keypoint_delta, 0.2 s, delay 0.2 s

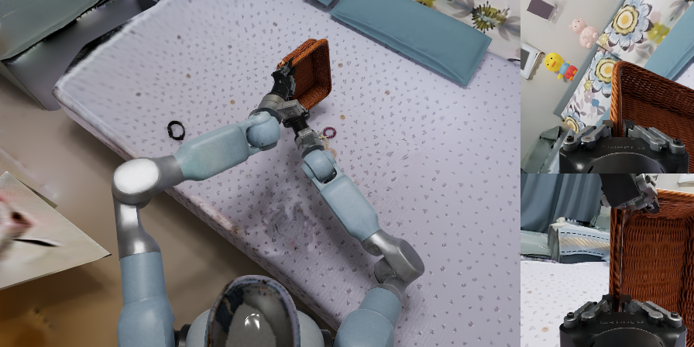R 80 1064 760, -30 12 95, 92 -23 32, 11. L 95 929 790, 31 17 93, 45 84 -30, 15. Camera 1297, 0 91 41, 100 0 0

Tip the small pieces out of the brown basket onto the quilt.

R474481506478561467452563470 L438509519461519504465552496
